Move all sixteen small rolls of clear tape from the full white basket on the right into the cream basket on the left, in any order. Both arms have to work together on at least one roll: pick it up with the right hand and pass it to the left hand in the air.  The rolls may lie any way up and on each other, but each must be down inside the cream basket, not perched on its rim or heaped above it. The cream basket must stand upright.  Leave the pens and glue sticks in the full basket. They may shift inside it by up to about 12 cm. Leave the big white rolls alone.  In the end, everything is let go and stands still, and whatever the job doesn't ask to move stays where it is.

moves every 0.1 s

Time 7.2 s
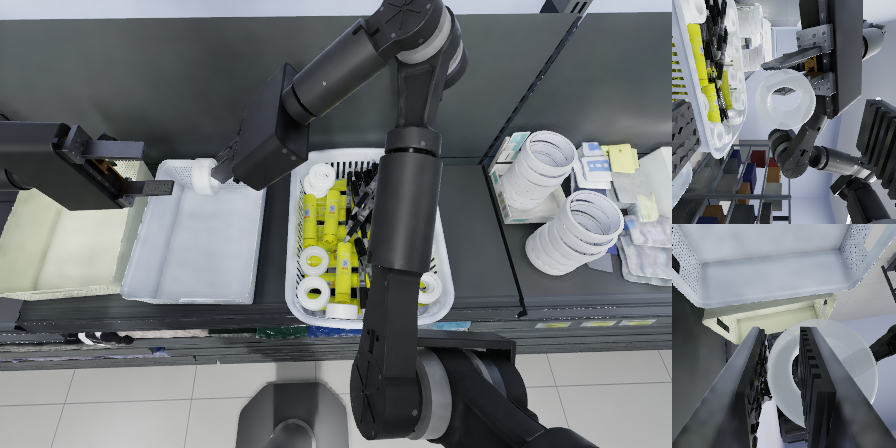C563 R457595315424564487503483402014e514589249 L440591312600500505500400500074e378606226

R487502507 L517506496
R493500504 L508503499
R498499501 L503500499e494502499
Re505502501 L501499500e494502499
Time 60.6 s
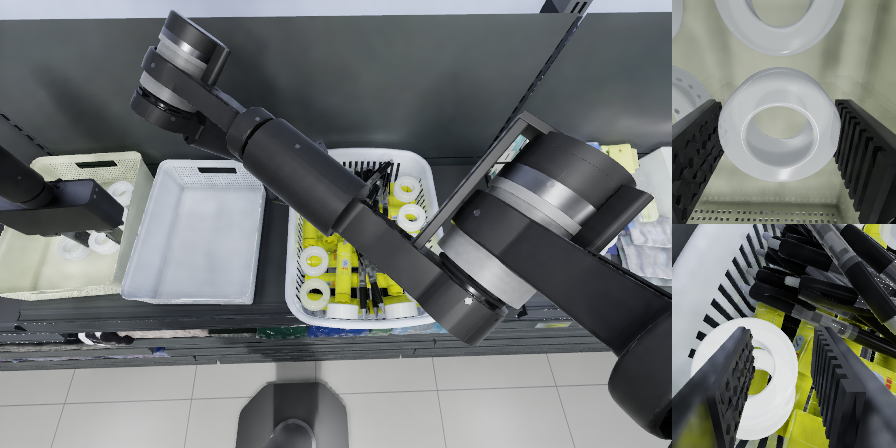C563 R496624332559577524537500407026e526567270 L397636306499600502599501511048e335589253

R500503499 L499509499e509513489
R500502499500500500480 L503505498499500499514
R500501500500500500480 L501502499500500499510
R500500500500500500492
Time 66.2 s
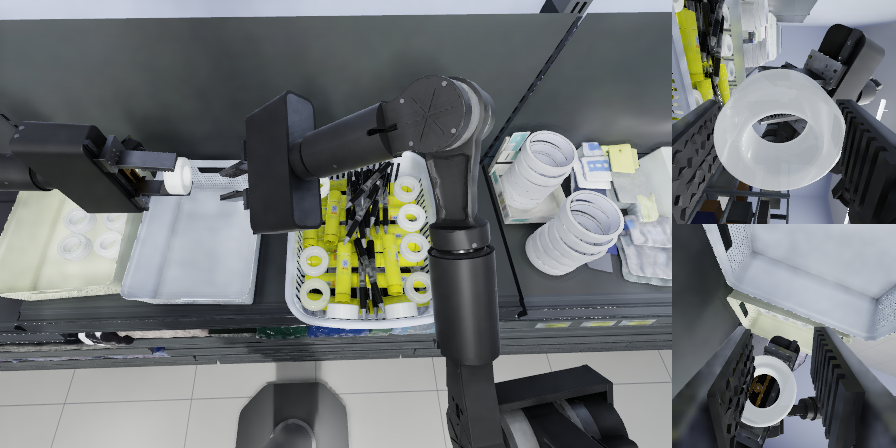C563 R462597312427566518512538408026e543604239 L445591310600507504507400503049e347607231

R530504518515487476526 L449505489499501523490
R526504516515486474526 L451505490499501529490
R523502516515485474511 L453503490499502530490
R523503516515485474500 L453502490499502530490e463470528
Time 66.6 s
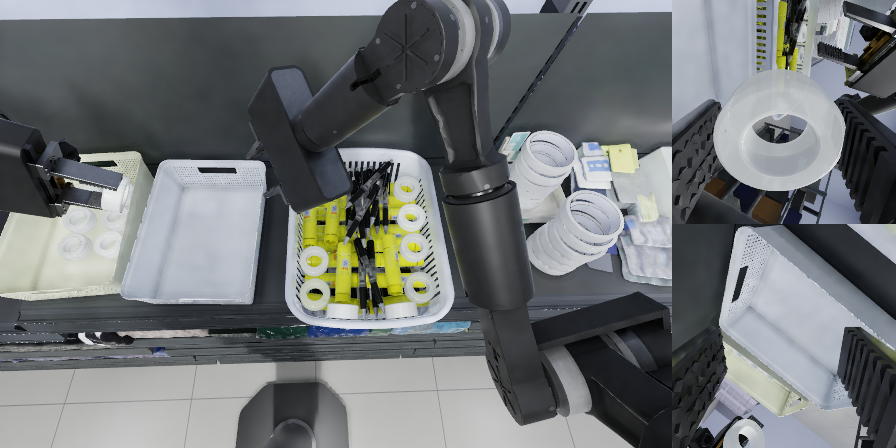C563 R473600318450584522546547425052e553594254 L425593304589546500546412508049e327599237

R523503516516485474500 L452502490499501530490e470468529
R522503516516485474500 L454501490498501530490
R522504516515485474500 L454504490498502530490
R522504516515485474500 L454505491499502530490
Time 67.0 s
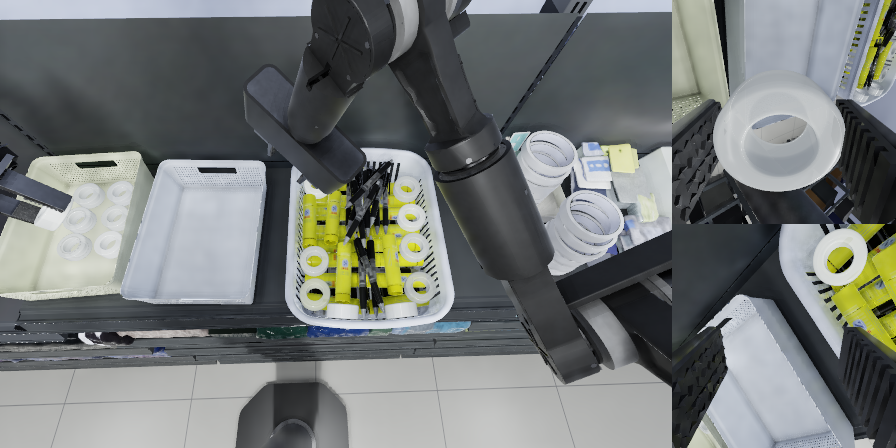C563 R480602324474591534574541447052e558586263 L408596299564576495576437511049e317587247

R521506515515486474500 L455509491498501530490
R521508515515485474500 L457512491498502530490
R520511514515485474500 L461520492498502530490
R520513513515486474500 L464527492497502530490
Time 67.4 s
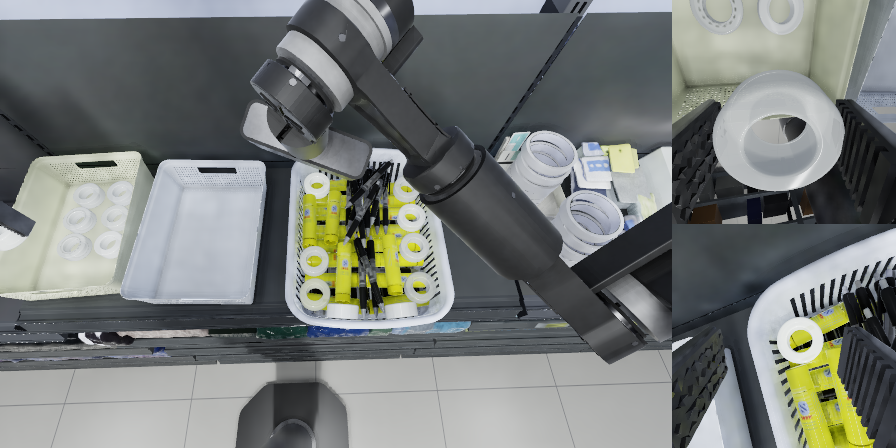C563 R490606332501584555596515475052e565579267 L388604294519598489598482512049e314575257

R517521511511489480500 L475533493498501522490
R516529511507492487500 L485536496499501513490
R512527506503496493500 L492529496499501506490e507517491
R507521501 L497519497e507517490
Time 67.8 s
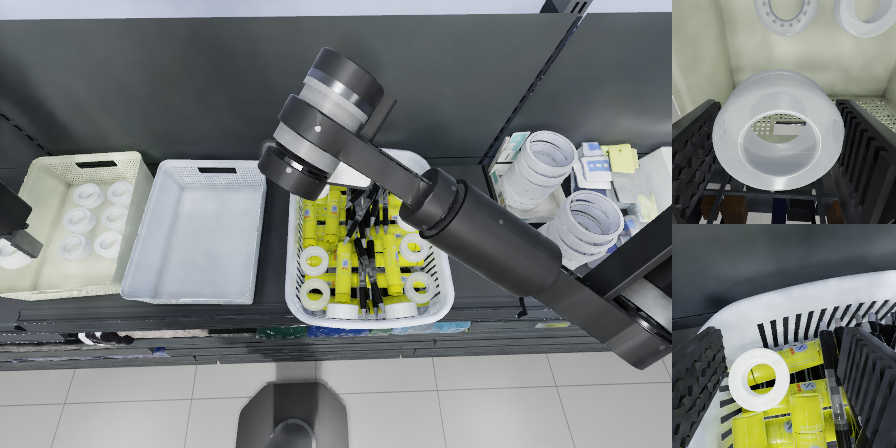C563 R495615336509577564599501486052e569579266 L382616292501599487599501511049e316576257

R502510500 L502509498
R501503499 L501503499
hold
hold
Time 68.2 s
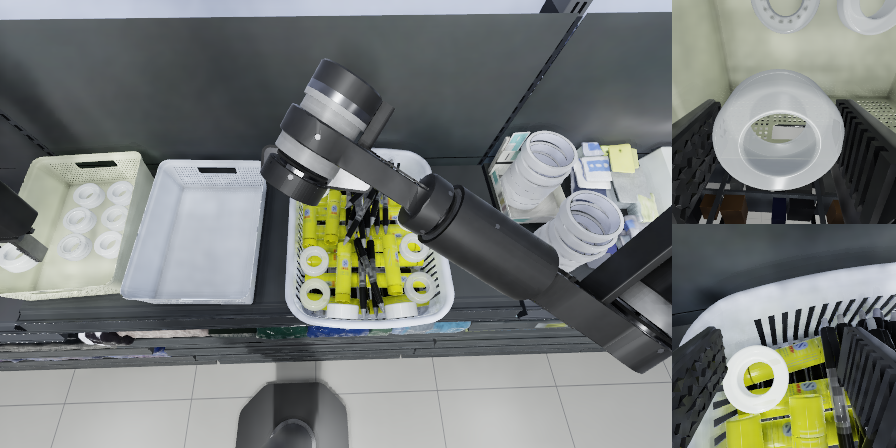C563 R495617336509577564599501486052e570580266 L382617292501599486599501511049e317578256

R499505499500500500472 L500506500
R498509499500500500472 L500513500
R497514498500500500487 L499523500
R497517498 L499529499
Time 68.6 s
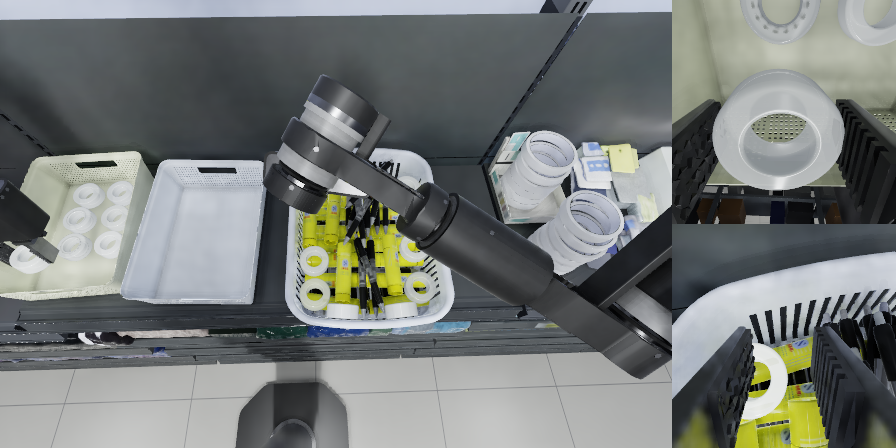C563 R495621336509576564599500486026e570581265 L383623293502599487599499511049e317581254

R499519498 L499531498e506520485
R500518499 L499531498e509521484
R500516499 L502527497
R500513499 L501522498
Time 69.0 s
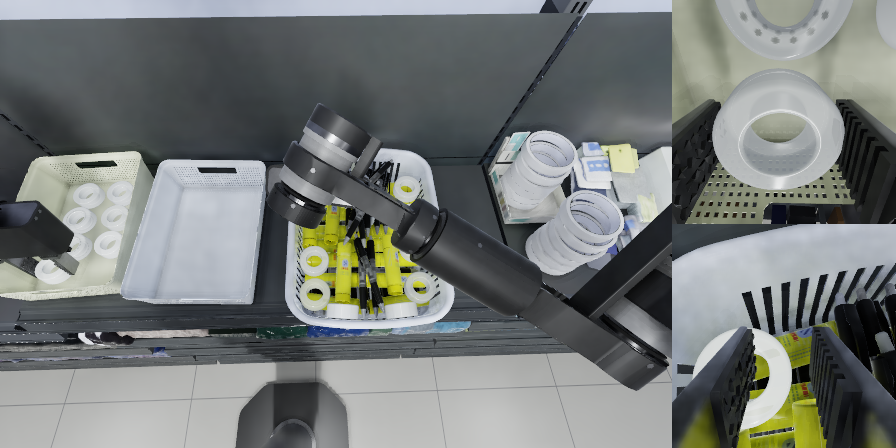C563 R495627336509576564599500486025e569583263 L382635292501599487599500511049e319587249

R500509499 L500515499
R500506499 L500509499e506508494
R500503499500500500482 L500504499500500500514e506508495
R501501499500500500482 L501502499499499500509
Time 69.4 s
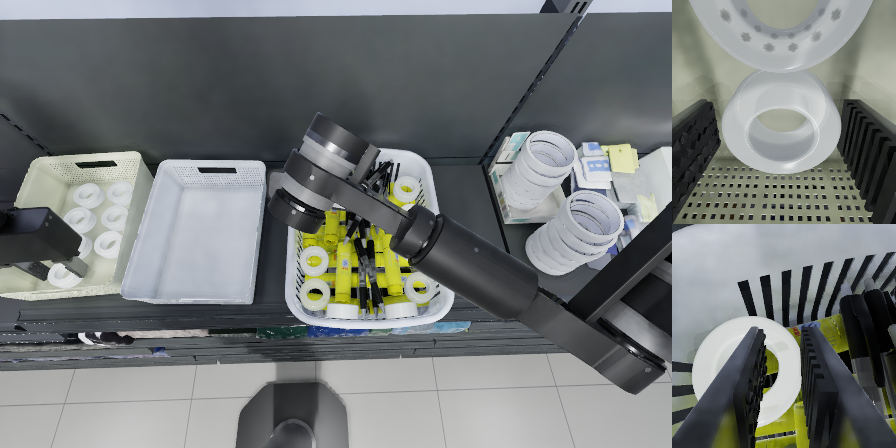C563 R495629336509576564599500486015e569584262 L382639292501599486599500511057e320590247

R500500500499500500492
R500500500499500500493
R500500500500500500493
hold
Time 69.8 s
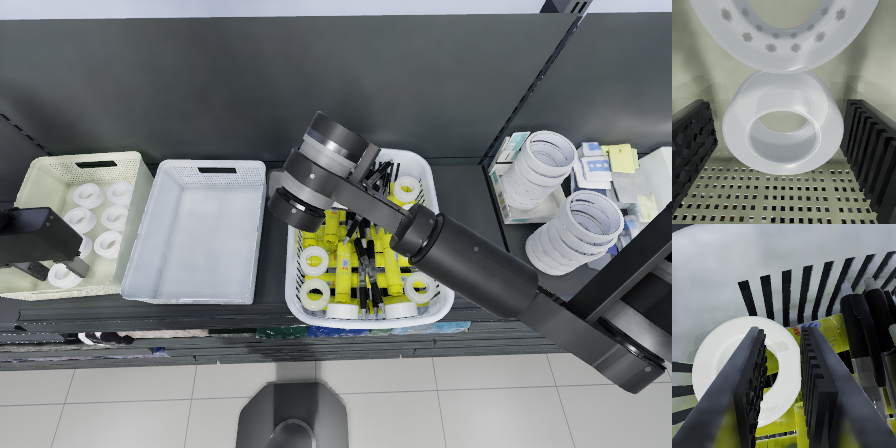C563 R495629336509576564599500485015e569584262 L382639292501599486599501511058e320589247

hold
R500492500 L500492500
R500484500 L500483500
R500466501 L501464501
R499450501 L501449501
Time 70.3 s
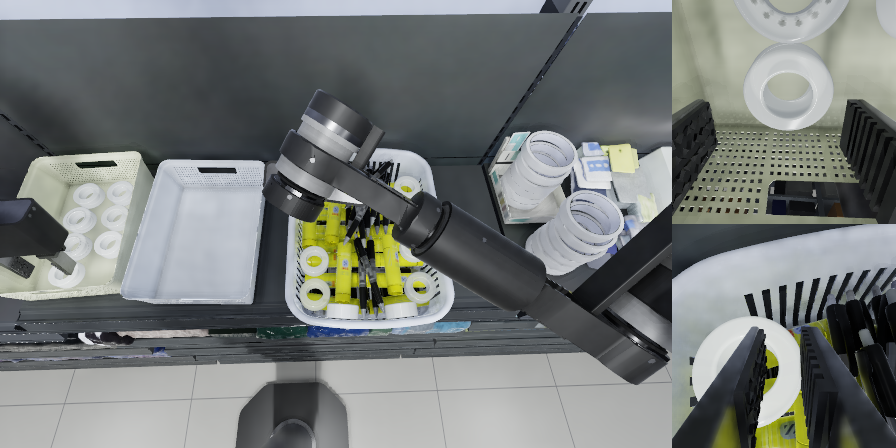C563 R495621335510577562599499485015e569582264 L382629291500599485599501511058e321587250

R493450499497504512490 L505440504502500495515
R487456496493509522490 L508437505502500491515e509490513
R485468494490511525490 L516445507503500480505e505500501
R483478492490511526490 L527455509504499470500
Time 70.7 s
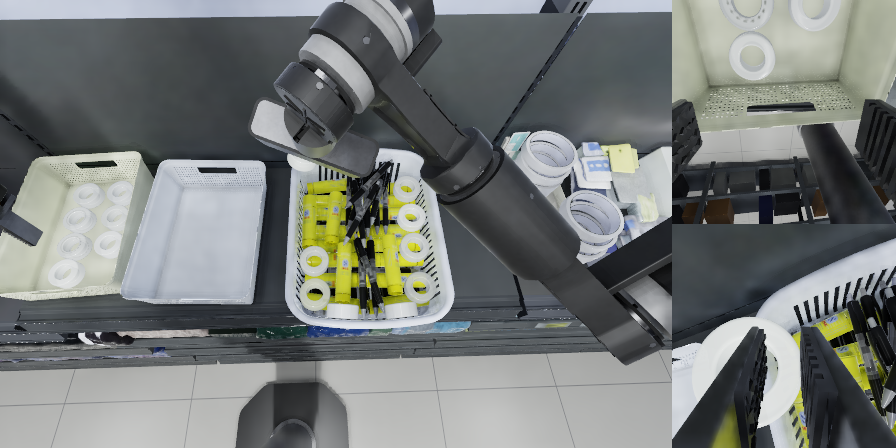C563 R489604332492585552592526472015e568579266 L388605293522597489597479511073e323585253

R481485490489511527490 L529467509504498469500
R480488489489511527490 L533475510504498469500
R479491488489512526490 L537484511503498469500
R478493487489511526490 L539489511502498469500
